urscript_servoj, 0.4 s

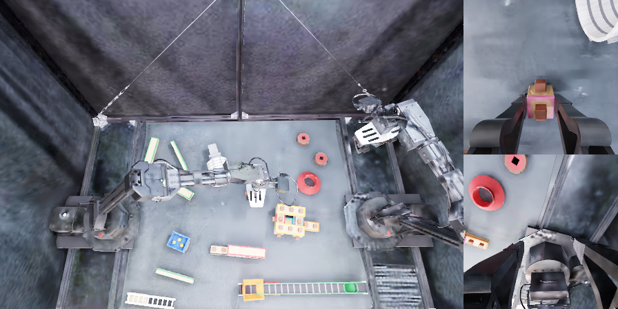R joints -71 -29 27 1 92 0, 192 -396 232, 0 0 -100, 35 -94 0, 55. L joints 11 41 -21 0 70 11, 103 -40 21, 0 0 -100, 100 0 0, 31. Camera -188 18 1056, 40 2 -92, 0 -100 -2
servoj([-1.2305, -0.5088, 0.4721, 0.0091, 1.5976, 0.0016]) # right
rq_move(19) # right
servoj([0.2006, 0.7202, -0.3690, -0.0026, 1.2165, 0.1850]) # left
rq_move(123) # left

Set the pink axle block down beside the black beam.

rq_move(14) # right
servoj([0.1984, 0.7201, -0.3632, -0.0026, 1.2116, 0.1832]) # left
rq_move(14) # left
